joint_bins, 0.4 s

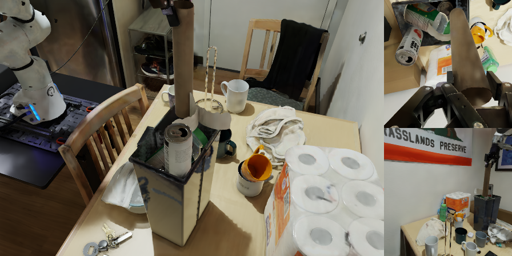R joints -6 15 -10 -60 3 95 -3, 662 -167 624, 33 -8 -94, 24 97 0, 47. Camera 871 -717 891, -23 68 -70, 95 33 1

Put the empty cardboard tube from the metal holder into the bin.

132 105 131 71 119 167 134 21
